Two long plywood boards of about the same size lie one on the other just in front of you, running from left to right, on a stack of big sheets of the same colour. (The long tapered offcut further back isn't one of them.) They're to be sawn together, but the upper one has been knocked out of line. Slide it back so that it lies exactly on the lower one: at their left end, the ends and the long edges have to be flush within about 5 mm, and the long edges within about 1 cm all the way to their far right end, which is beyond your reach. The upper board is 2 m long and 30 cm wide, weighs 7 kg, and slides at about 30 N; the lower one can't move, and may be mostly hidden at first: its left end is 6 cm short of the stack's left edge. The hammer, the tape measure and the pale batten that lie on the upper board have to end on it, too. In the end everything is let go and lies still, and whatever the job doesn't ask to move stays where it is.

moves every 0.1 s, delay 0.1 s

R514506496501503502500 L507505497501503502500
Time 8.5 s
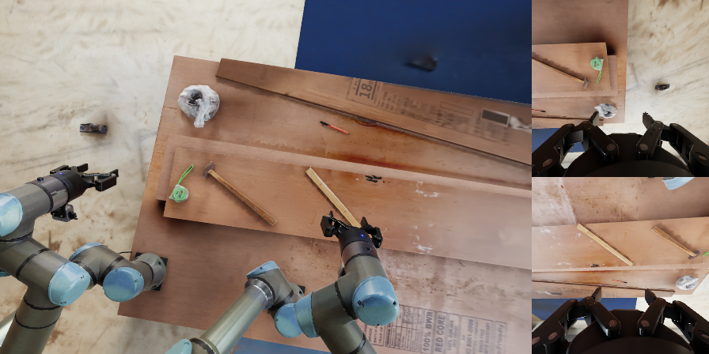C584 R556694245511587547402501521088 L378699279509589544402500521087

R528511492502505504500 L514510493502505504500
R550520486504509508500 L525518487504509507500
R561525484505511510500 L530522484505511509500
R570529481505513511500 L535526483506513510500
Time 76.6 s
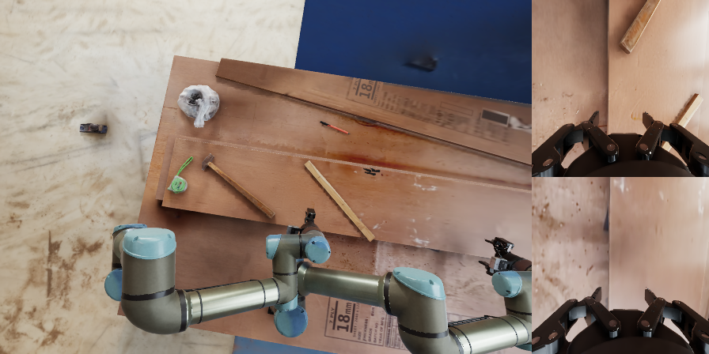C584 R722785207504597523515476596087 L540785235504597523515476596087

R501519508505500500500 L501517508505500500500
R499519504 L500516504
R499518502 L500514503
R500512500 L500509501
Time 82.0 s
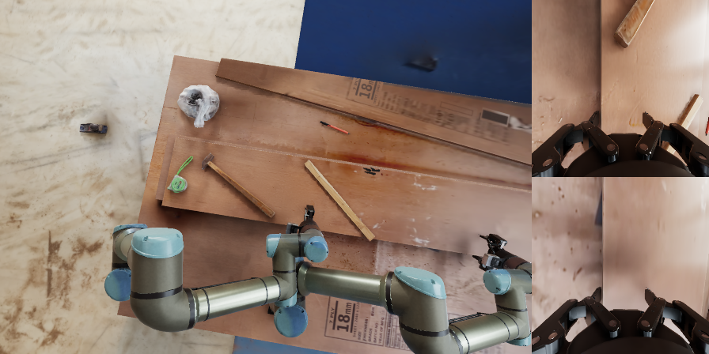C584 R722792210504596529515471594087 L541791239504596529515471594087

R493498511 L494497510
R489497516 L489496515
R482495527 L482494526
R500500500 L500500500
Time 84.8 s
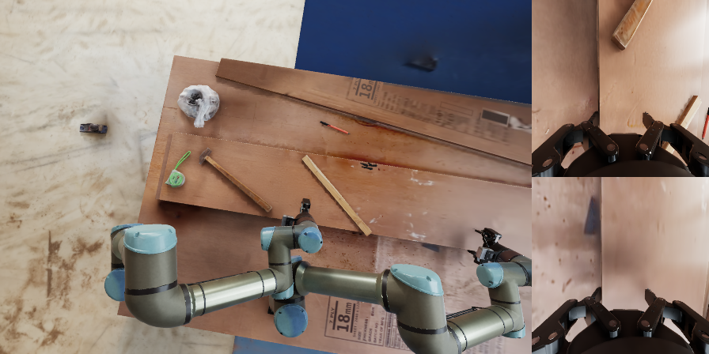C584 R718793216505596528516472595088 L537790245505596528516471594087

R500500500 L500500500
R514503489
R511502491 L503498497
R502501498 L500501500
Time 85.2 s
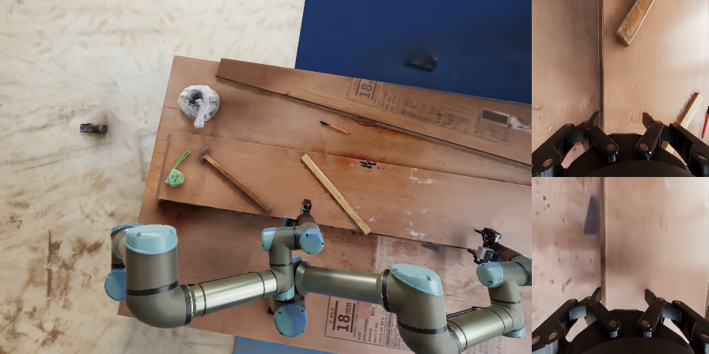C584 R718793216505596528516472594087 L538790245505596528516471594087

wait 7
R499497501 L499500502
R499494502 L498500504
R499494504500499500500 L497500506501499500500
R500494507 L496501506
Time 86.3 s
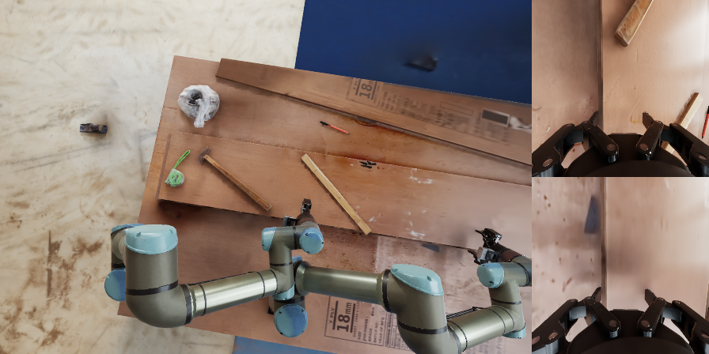C584 R718792216505596528516471594087 L538790245505596528516471594087

R501496506501498499500 L498500504
R500498505 L499500503
R499499503 L499498502
R497499503 L499498503
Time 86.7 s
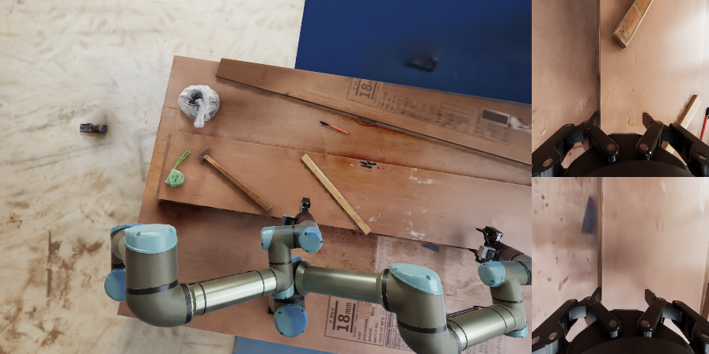C584 R718791218505596529515471594088 L537791247504596529516471594087

R492498510 L493497509
R486497517 L488496516
R479494528 L479494527
R474493535 L474493535
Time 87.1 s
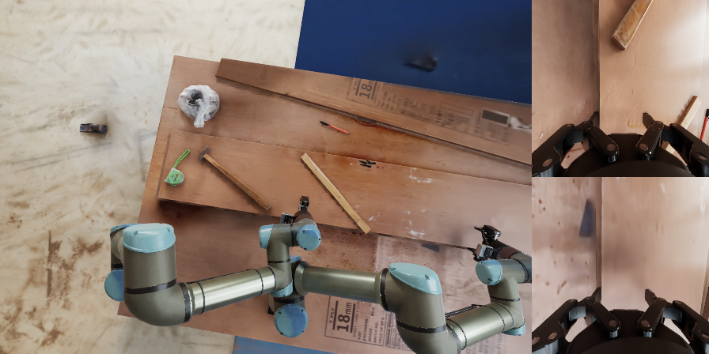C584 R717791219505596528515471595088 L535790249505596528516471594088

R500500500500500500500 L500500500500500500500
R500500500 L500500500
R512503488
R512500490 L503499497
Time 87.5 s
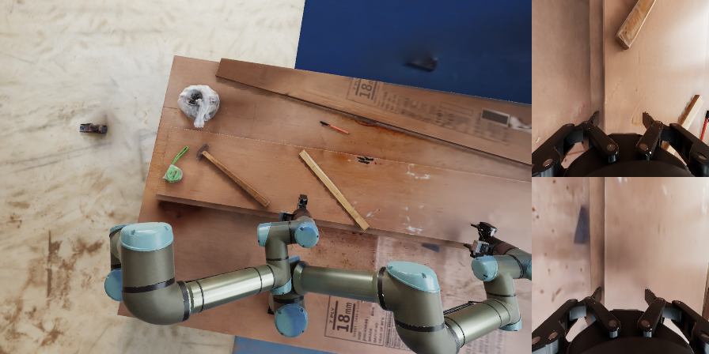C584 R716791220506596529515471594087 L535791249505596528516471594087

R501501497
hold
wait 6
R501492499498501499500 L500492500499500500500
R501484499496501498500 L500484499497500501500
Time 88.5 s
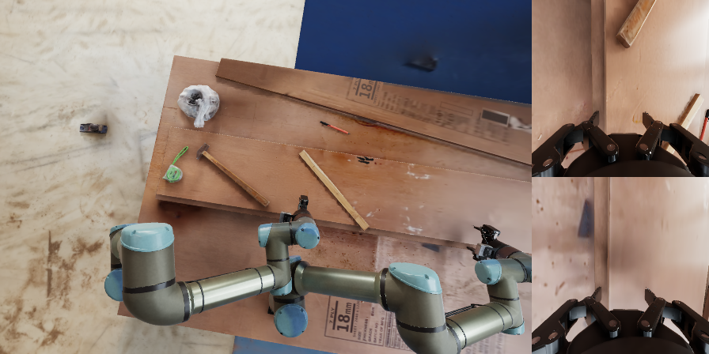C584 R717792219505596528515471595087 L535790249505596528516472595087

R501466500493502495500 L499466500494500501500
R501454502490503493500 L499453503493500501500
R501447516488504490500 L496447518491500501500
R501450529486504490500 L494449531490500501500
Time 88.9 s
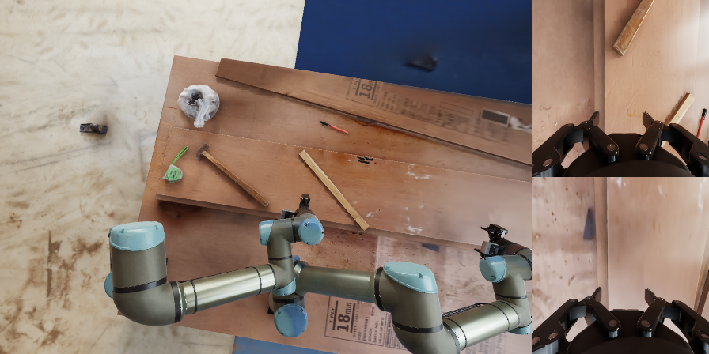C584 R717780219512598519517480596087 L535779249503598521517479596087

R502463548486504489500 L491465549489500501500
R503476556486505490500 L490478557489500501500
R502492563486505490500 L489494564489499502500
R502497563486505490500 L488497564489499502500
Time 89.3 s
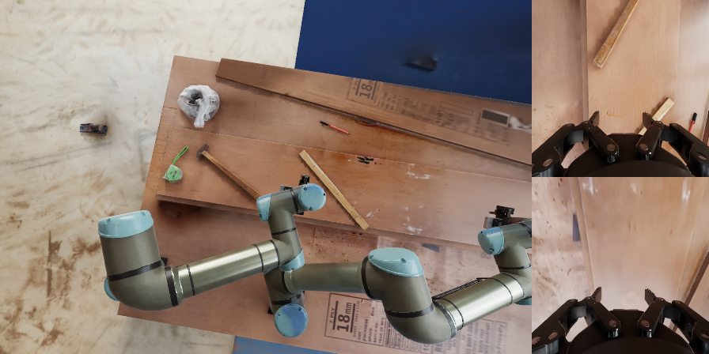C584 R718767239527596498521496598087 L531766269501600506517494598087

R502500563485504490500 L488500563489500502500
R502499564486504490500 L488499564489500502500
R502502564485504490500 L489502564489500502500
R501505563486505490500 L489504564489499502500
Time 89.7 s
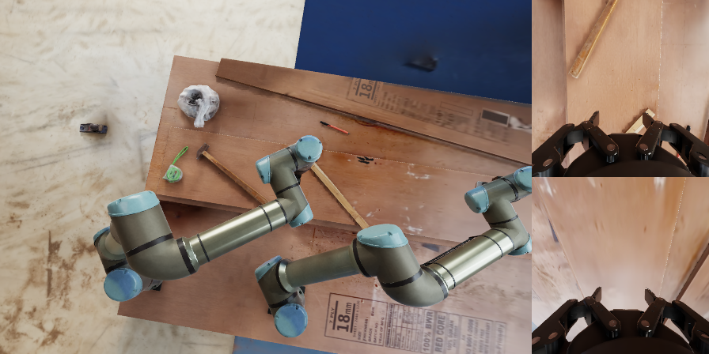C584 R718766259537591481526510596087 L528766290499600493516507598087

R501521555486505490500 L489520555489500501500
R501535547486505490500 L490534548490500501500
R500546527487504491500 L493545528491500501500
R500545513489503492500 L496545514492500502500
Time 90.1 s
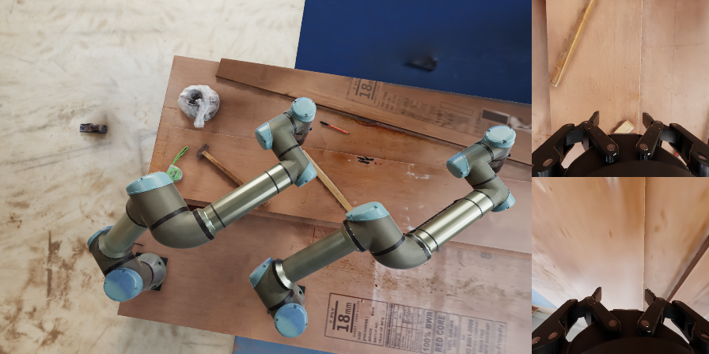C584 R719774278546580462534523591087 L524774309497598480516520597087

R499539501491502494500 L498539502493500502500
R499533500493502495500 L499532501495500501500
R500521500495502497500 L499521500496499500500
R500517500497501498500 L499516500
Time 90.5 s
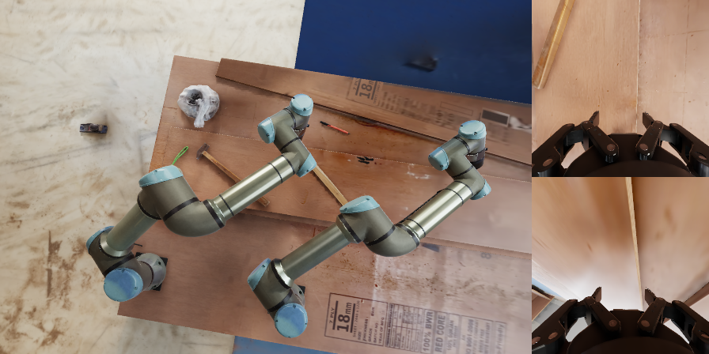C584 R719787279551572452539530587087 L524788310495596472515528595087

R500510501 L499509500
R499505500 L499504500
R500498501 L499502500
hold
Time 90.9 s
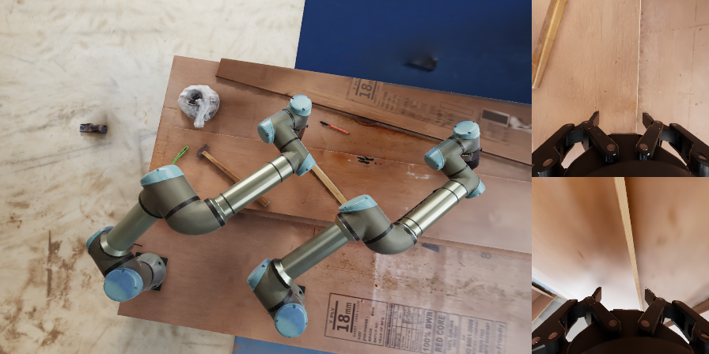C584 R719791279551570451540532586087 L524791310495596471515530594087

R500498501
R500498501
R500498501
hold
hold
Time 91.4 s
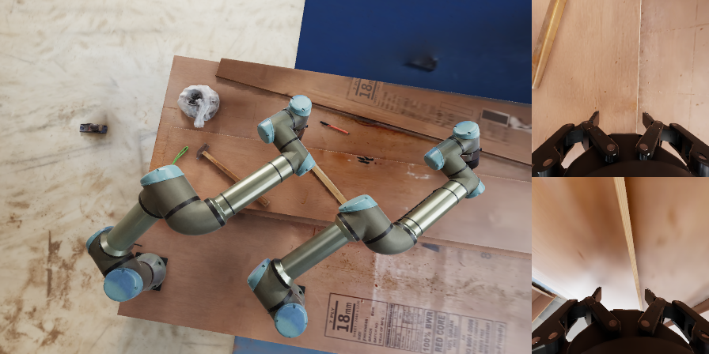C584 R719791279551570451540531586087 L524791310495596471515530594087

R499499498 L499500498
R499499495 L498501495
R498500494 L498501493
R499501493 L500498493
R499501495 L501498495
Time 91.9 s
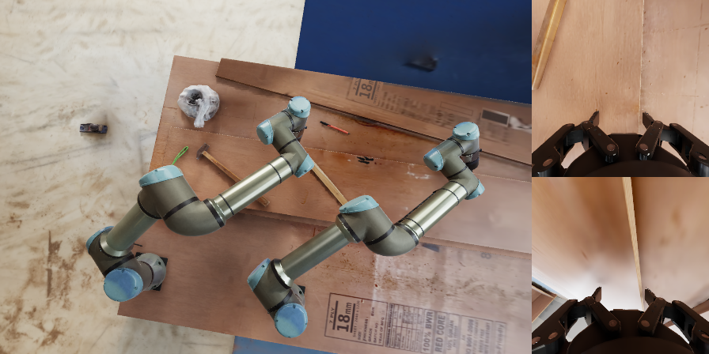C584 R718791278552570451540531586087 L523792309495595471515530594087

R500501496 L500498496
R501500497 L500498497
R501500497 L500497497
R498498492 L498496493
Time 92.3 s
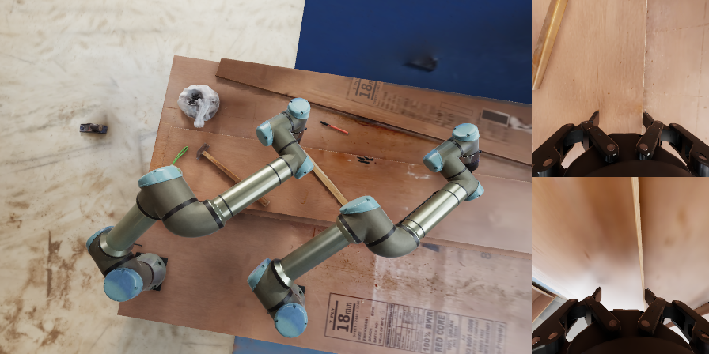C584 R718791276552570451540531586087 L523792308495595471515530594087

R495497487 L494495488
R490495481 L490494482
R500500500500500500500 L500500500
R500500500500500500500 L500500500
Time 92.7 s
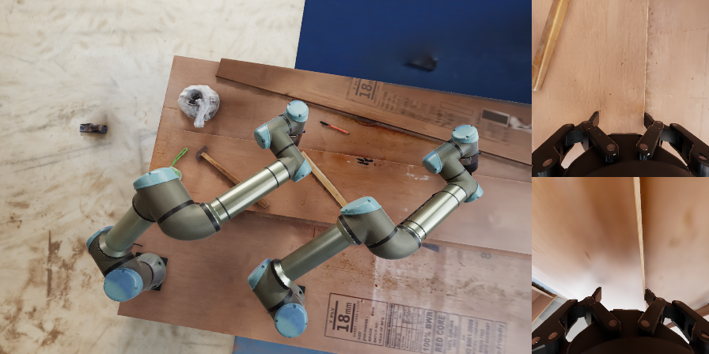C584 R717790275552570451540530587087 L521791305495596471515529594087

R507506510 L504498505
R505503507 L497499496
R501506502 L501497500
R499505499 L501498499
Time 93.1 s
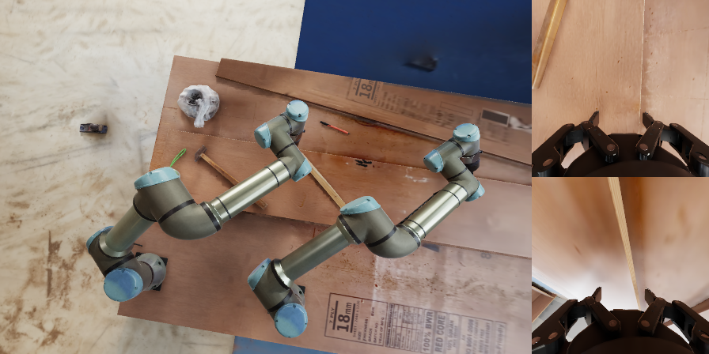C584 R718790276552570451540530587087 L521792306495595471515530594087

R499504499 L501498499
L501498499
hold
hold
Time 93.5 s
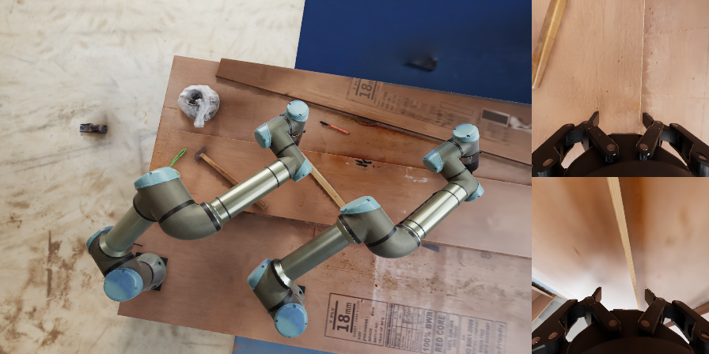C584 R718790276552570451540531586087 L521791306495596471515530594087

hold
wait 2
R498501496 L499500499
R495502492 L498500498
R495500491 L498500498
